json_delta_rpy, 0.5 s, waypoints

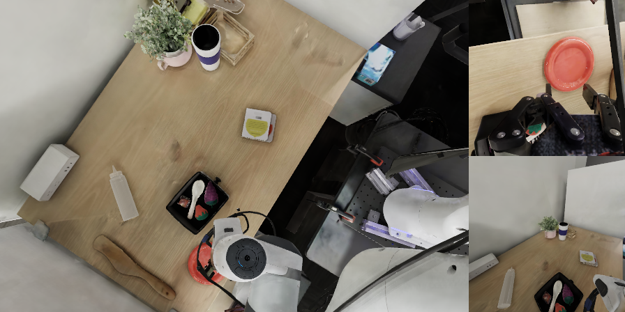R 458 418 111, 4 33 -94, 18 93 33, 53. Camera 537 194 902, 4 -7 -100, -86 -51 0

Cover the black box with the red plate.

{"arm": {"position": {"x": -5.7, "y": 15.1, "z": -48.6}, "rotation": {"roll": 0.8, "pitch": -2.1, "yaw": 5.4}}}
